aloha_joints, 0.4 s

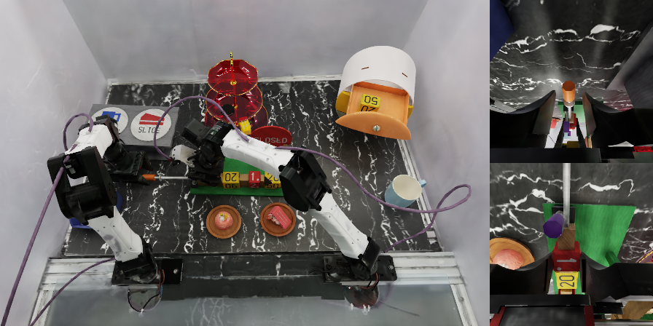R joints 56 139 126 -60 -11 -31, 284 126 51, 2 35 -94, 100 -4 0, 42. L joints 18 103 69 -58 6 -71, 297 344 47, 0 -10 -99, 100 -4 1, 45. Camera -189 3 940, 51 1 -86, -1 -100 -2
[0.312, 1.792, 1.202, -1.015, 0.104, -1.231, 0.47, 0.977, 2.423, 2.206, -1.043, -0.193, -0.540, 0.44]

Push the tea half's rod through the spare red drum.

[0.310, 1.804, 1.188, -1.010, 0.106, -1.232, 0.47, 0.976, 2.423, 2.206, -1.043, -0.194, -0.540, 0.32]
